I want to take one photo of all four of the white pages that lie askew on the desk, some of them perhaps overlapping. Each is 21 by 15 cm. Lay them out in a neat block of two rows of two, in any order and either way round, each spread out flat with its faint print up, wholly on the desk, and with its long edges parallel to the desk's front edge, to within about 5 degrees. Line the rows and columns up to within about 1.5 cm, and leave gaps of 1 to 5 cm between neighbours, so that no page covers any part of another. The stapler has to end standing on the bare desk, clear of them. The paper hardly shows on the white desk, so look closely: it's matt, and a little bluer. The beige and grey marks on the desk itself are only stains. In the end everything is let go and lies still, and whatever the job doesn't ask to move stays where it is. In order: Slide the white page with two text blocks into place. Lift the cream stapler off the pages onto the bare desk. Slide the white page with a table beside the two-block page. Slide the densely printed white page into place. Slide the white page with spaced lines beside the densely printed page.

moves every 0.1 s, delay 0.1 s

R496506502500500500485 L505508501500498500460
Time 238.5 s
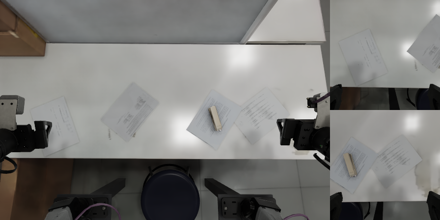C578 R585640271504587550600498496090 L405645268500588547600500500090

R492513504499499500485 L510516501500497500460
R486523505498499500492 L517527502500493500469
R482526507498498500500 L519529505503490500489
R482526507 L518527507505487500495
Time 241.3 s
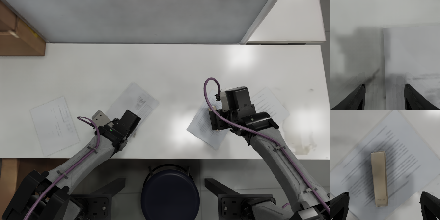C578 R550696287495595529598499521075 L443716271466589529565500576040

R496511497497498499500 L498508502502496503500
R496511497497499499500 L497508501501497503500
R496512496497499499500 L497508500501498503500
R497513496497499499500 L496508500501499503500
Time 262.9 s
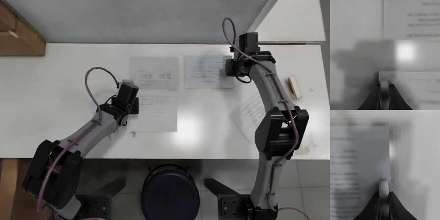C578 R570716338503596526600498496008 L457720302499590544600501499008

L501496504
L500496503
L500497503
L499498502
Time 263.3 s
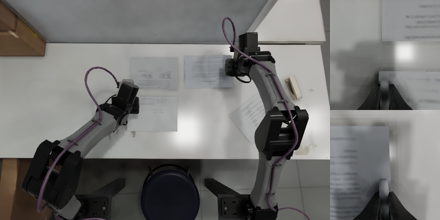C578 R570716338503596527600498496008 L457719303500589545600500499008

L499498502
L499498502
L499498501
L499498501
L499498501
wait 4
R500496500500500500533 L499497500501500500540
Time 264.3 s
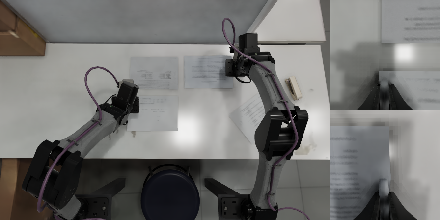C578 R570716338503596526600498496008 L458719303500589545600500499008

R500493500500500500533 L499495500501500500540
R505482497500497500523 L499485499500500500540
R510471493500494500500 L498475499500500500540
R521467486501489501500 L494467495499500500536
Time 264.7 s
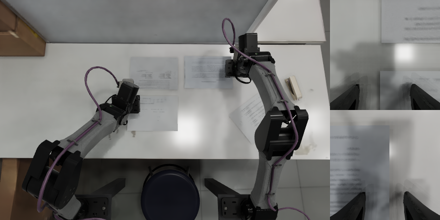C578 R570716337503597524600497497040 L458718303500589545600500499072

R530463481502485501500 L489462492499500500517
R536463480503485501500 L487466488
R539468481505484501500 L481472485496500501500
R535475479504482501500 L478477482495501501500
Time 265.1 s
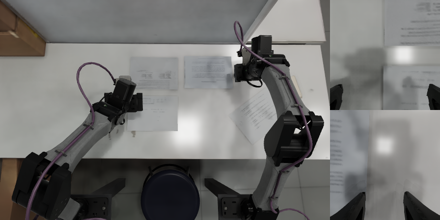C578 R580710330501597523600497508040 L456707302501589546600499500088

R529481480504481501500 L478480481495501501500
R530482482505481501500 L477480480495501501500
R531482482506481501500 L476482477494502501500
R530482483506482502500 L475487475493502501500
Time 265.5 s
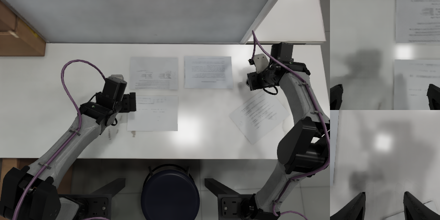C578 R589711322497598521598498520040 L451700300501589546600499501088

R532484483506482502500 L474489473493502501500
R532486482506481501500 L474490472493502501500
R529488481506482501500 L476490473493502501500
R529492480505481501500 L476489473493502501500
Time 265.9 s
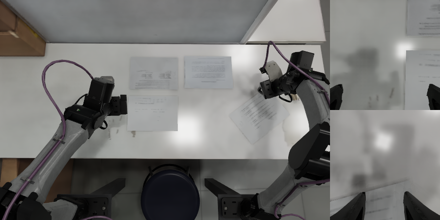C578 R601711314494598521595499533040 L444694296501590543600499501088

R527494483506482501500 L477491474493502501500
R524495486506483501500 L479493474493502501500
R517494489505485502500 L483497477494502501500
R512495494505487502500 L486499478494503501500
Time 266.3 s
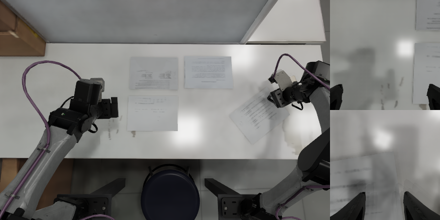C578 R610714308491597521590499544040 L438689292500591541600499502088

R508498496505489502500 L488500480495503501500
R505501496504490502500 L488500482495502500500
R505503495503492502500 L489500483496502500500
R504503495502493502500 L491500485496501500500
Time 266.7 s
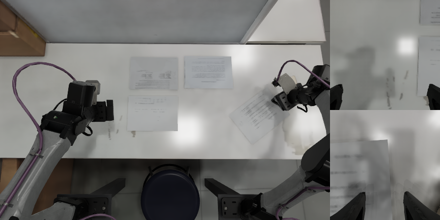C578 R614715306489597523585497553040 L435687289500592540600499501088

R503503496502494503500 L493501485496502500500
R501505497501496503500 L493501486496501500500
R500508497501497504500 L493501486496501500500
R499511497501498504500 L492500487497501500500
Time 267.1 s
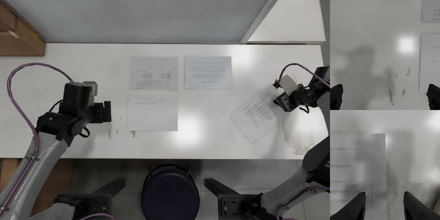C578 R615715306490597524583495555040 L434686287500592539600499500088

R498510496500498504500 L494501488497501500500
R499507496500498504500 L495502489497501500500
R499503498500498503500 L496503489497501500500
R499502498501499503500 L497504490497501500500
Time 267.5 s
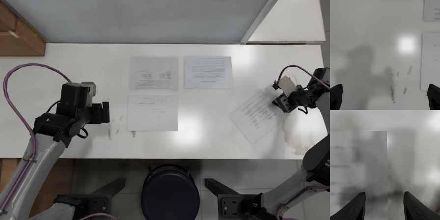C578 R615717305489597523583496556040 L433685287500592539600500501088

R499502498500499503500 L497503490497501500500
R498502497500499504500 L497503490497501500500
R498502497500499503500 L497503492
R498501498 L498502494
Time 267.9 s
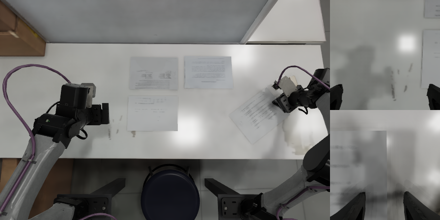C578 R615717305488596524583496556040 L432686285500593537600500500088

R498500498 L499502497
R498501499
R499501499
hold
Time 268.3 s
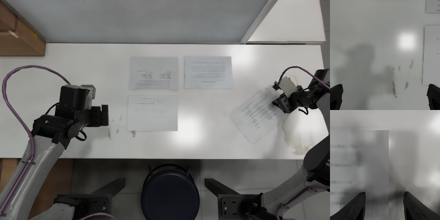C578 R615718305486596524582498557040 L432686284501593536600500499089

hold
hold
R500499500500500500460
R500499500500500500460
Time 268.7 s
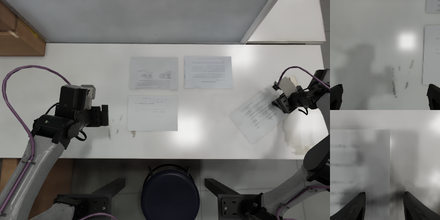C578 R615718305486596524582498557029 L432686284501593536600500499089

R502499501500500499483
R502499501500500499493
R502499501500500499493
R502499501500500499493
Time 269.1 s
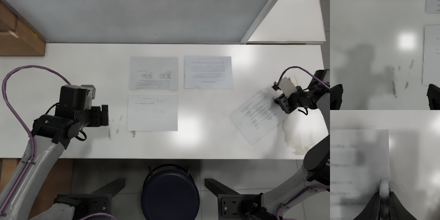C578 R614718305485596523582499557008 L432686284501593536600500499089

R494494500500503499493
R487488498500506499493
R474487495500512499493
R461485491500517499493
R463485494501516499493
R464485499503518498493
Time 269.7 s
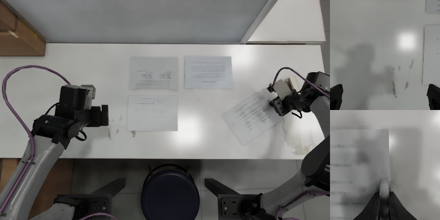C578 R606718301486597521587501550008 L432686284501593536600500499089

R468485501504521497493
R473486501505520497493
R470486501505520497493
R468487502506522497493
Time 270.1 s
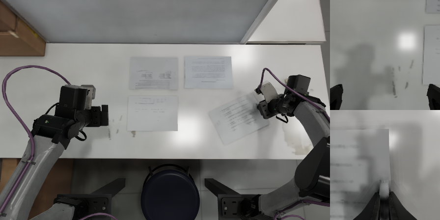C578 R594717297490597521593502537008 L432686284501593536600500499089

R471487501506520498493
R468487501506521498493
R470487502506521498493
R471487502506520498493
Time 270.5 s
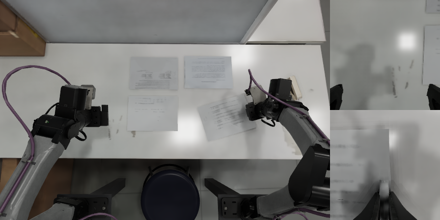C578 R583717295494597522597501522008 L432686284501593536600500499089

R480488503506516498493
R486489504506515498493
R489490504506514498493
R489491503505512498493
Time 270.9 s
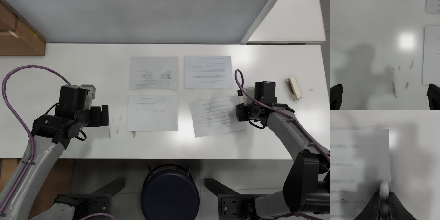C578 R575717293498598522599500510008 L432686284501593536600500499089

R488491504506510498493
R491490504506509498493
R494490504506508499493
R494491504505506499493
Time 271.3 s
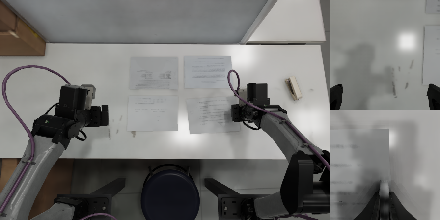C578 R572717293500598522600499503008 L432686284501593536600500499089

R493492504505506499493
R492494503505505499493
R493494503505505499493
R496494502505504499493
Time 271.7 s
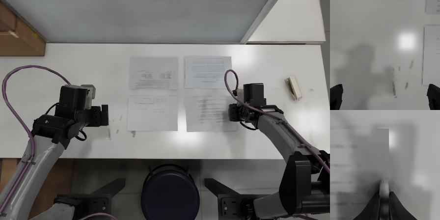C578 R570718293502597523600499499008 L432686284501593536600500499089

R497493502504503499493
R497493502504502500493
R497493502504501500493
R497493502504501500493
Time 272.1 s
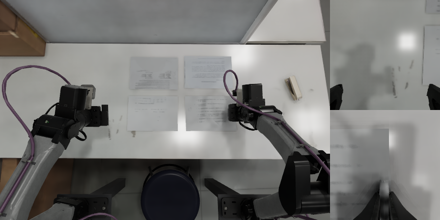C578 R570718293502597524600498497008 L432686284501593536600500499089

R498493502503501500493
R499494503
R501495504
R501497503
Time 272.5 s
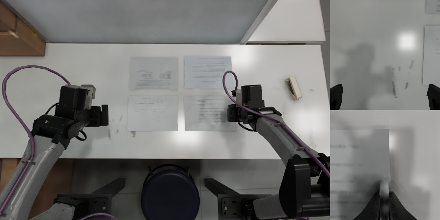C578 R569717293502597525600499497008 L432686284501593536600500499089

R501498502
R501498502
R501499501
hold
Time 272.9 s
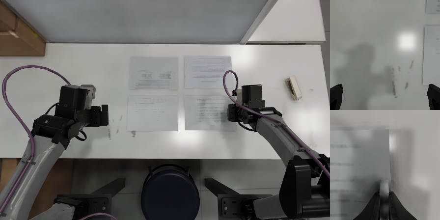C578 R569716293502597526600499496008 L432686284501593536600500499089

hold
R501496501501500499540
R501493501501500499540
R502478498501500500540
R503465494501500500540
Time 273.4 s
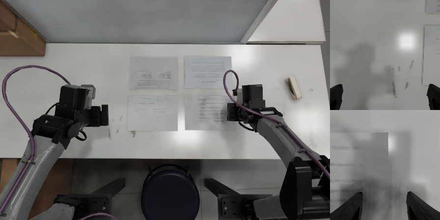C578 R569715293503596527600498496050 L432686284501593536600500499089

R508452482502500500537
R514444473504500500517
R518446462503499500500
R522455451501499500500
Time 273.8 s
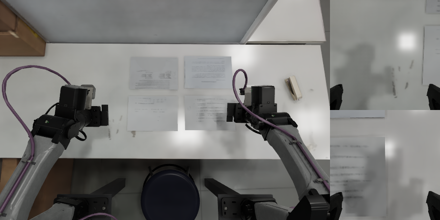C578 R571697291503593536600498495089 L432686284501593536600500499089

R519471451497497500500
R514480455495496501500
R508490466494496501500
R503497474494496502500
